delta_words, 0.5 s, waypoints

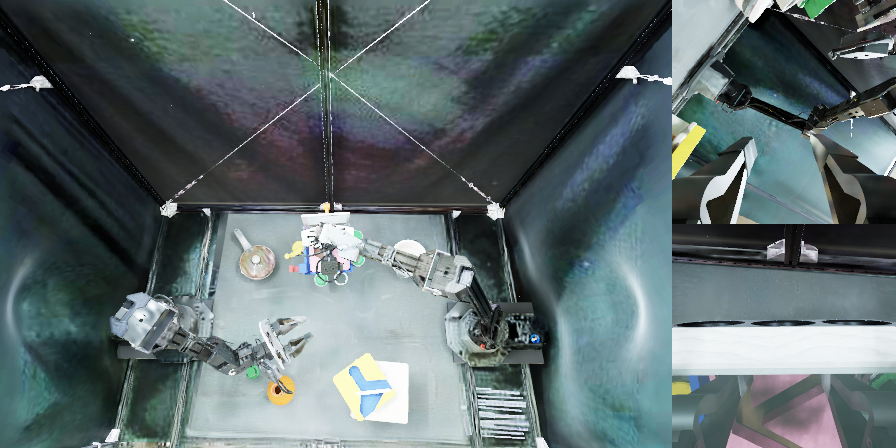R -33 1098 460, -2 93 36, 100 0 6, 57. L -90 1065 171, 91 -8 40, -32 -75 58, 45. Camera 1241, -1 91 41, 100 1 0

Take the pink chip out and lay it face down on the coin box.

R up 2 away 1 tipaway 0 close 21 L open 1
